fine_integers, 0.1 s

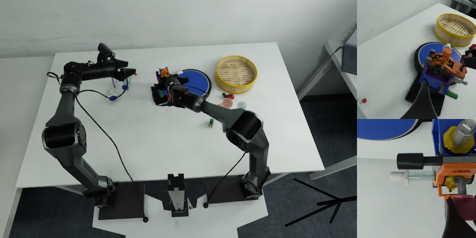R 448 19 190, 83 20 -52, -22 97 2, 22. L 452 176 266, 47 -75 -46, -80 -58 13, 54. Camera -144 -4 924, 46 -1 -89, -6 -100 -1
44834,1872,19015,-2262,21070,1587,2152,45198,17598,26613,20786,-9616,11578,5441

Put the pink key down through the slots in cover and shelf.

44742,1879,18598,-2244,21050,1602,664,45194,17596,26613,20787,-9634,11563,5508
